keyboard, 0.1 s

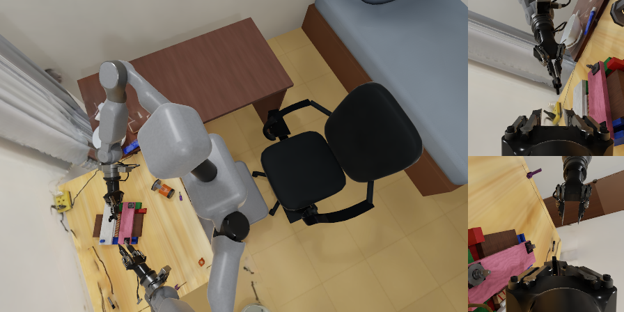R -538 1070 49, 6 34 -94, -24 -91 -35, 7. L -480 1051 -64, -72 14 68, 32 93 16, 33. Camera 1188, 0 95 31, 100 0 0

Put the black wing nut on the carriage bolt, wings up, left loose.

R> d8 r8 s21 k4 l1 x7 L> f1
